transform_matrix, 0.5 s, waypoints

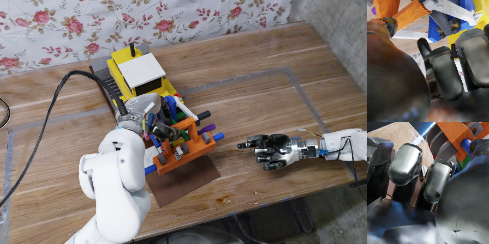R 429 -197 150, 33 81 49, -18 -46 87, 29, tips 51 -134 243, 53 -173 242, 48 -134 149, 70 -130 139, 78 -143 115. L 468 1 280, 12 -48 -87, 98 20 2, 32, tips -26 136 239, -26 176 239, -7 147 143, 14 148 139, 24 161 123. Camera 64 92 893, 54 -16 -83, -29 -96 0
right matrix: -0.927 -0.184 0.326 0.429 0.374 -0.457 0.807 -0.197 0.001 0.870 0.493 0.150; gripper: 0.029; thumb: 0.051 -0.134 0.243; index: 0.053 -0.173 0.242; middle: 0.048 -0.134 0.149; ring: 0.070 -0.130 0.139; little: 0.078 -0.143 0.115
left matrix: -0.165 0.979 0.121 0.468 0.852 0.204 -0.483 0.001 -0.497 0.023 -0.867 0.280; gripper: 0.032; thumb: -0.026 0.136 0.239; index: -0.026 0.176 0.239; middle: -0.007 0.147 0.143; ring: 0.014 0.148 0.139; little: 0.024 0.161 0.123

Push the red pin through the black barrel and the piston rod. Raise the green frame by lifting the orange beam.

right matrix: -0.897 -0.433 0.090 0.456 0.250 -0.329 0.911 -0.207 -0.364 0.839 0.403 0.160; gripper: 0.031
left matrix: -0.167 0.978 0.122 0.468 0.851 0.206 -0.483 0.001 -0.498 0.023 -0.867 0.280; gripper: 0.035; middle: -0.007 0.148 0.143
